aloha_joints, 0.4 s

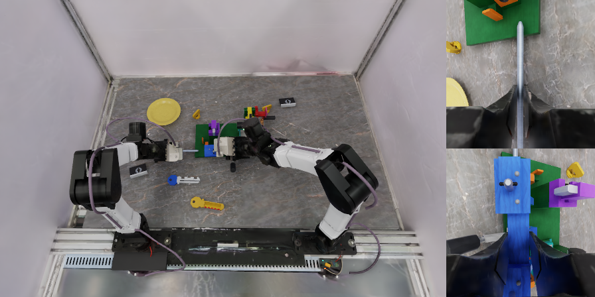R joints 39 100 54 4 -21 -54, 324 6 75, 31 72 -62, 88 2 47, 29. L joints 4 96 42 -10 46 94, 340 229 27, 34 -70 -62, -88 -1 -47, 9. Camera -160 0 962, 48 4 -88, 2 -100 -3
[0.061, 1.667, 0.725, -0.181, 0.800, 1.638, 0.10, 0.676, 1.740, 0.947, 0.069, -0.365, -0.947, 0.34]

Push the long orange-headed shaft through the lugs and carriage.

[0.023, 1.655, 0.755, -0.139, 0.793, 1.574, 0.00, 0.676, 1.740, 0.947, 0.069, -0.365, -0.947, 0.00]
